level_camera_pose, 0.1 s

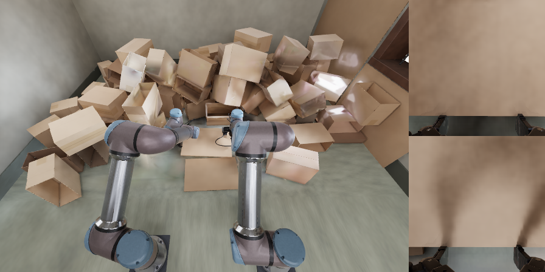R 191 1012 810, 1 100 0, 6 0 100, 87. L -206 1013 831, -1 100 1, -6 0 -100, 88. Camera 1046, -2 75 66, 100 3 0
R548753452501600500506500600087 L449753458499600501494500400088

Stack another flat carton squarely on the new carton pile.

R547753459500600500506500600087 L450753464500600500494500400088
